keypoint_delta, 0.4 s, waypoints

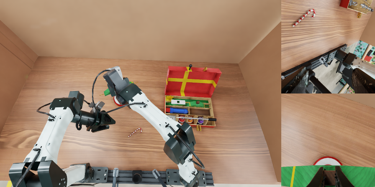R -124 645 384, -26 70 67, 93 0 37, 14. L -148 660 168, 78 62 -7, 62 -76 21, 46. Camera 862, 0 89 45, 100 1 0

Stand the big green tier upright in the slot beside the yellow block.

R498492500512500504486500494 L500500500503498502497504501
